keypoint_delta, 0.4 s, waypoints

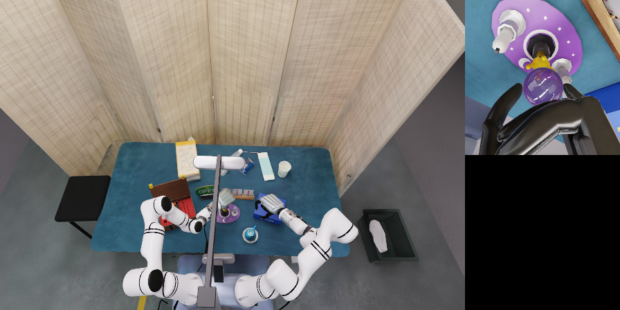R 156 1200 471, -65 71 -27, -45 -8 89, 36, tips -24 100 116, -42 128 139, -43 79 93, -54 79 74, -68 84 61. L -17 1288 549, 17 97 -16, 73 -1 69, 45, tips 33 89 124, 53 129 137, 49 78 87, 63 78 74, 72 83 55. Camera 1402, 2 83 56, 100 -2 0

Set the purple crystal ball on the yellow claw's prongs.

R500500500503500495497499505t500500500i500499500m500500500r500500500 L500509500489500490511500511t500500500i500500500
